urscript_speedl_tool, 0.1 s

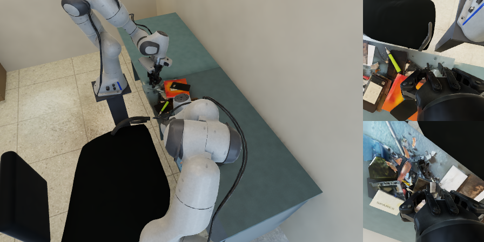R 30 1093 740, 9 100 1, -81 6 58, 30. L -190 1037 1131, -25 95 -18, -57 0 82, 34. Camera 1112, 0 78 63, 100 0 0

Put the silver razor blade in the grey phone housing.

speedl(in_tool([-0.002, 0.005, -0.002, 0.00, 0.00, 0.00]), a=5) # right
rq_move(255) # right
speedl(in_tool([0.000, 0.000, 0.000, 0.00, 0.00, 0.00]), a=5) # left
rq_move(158) # left
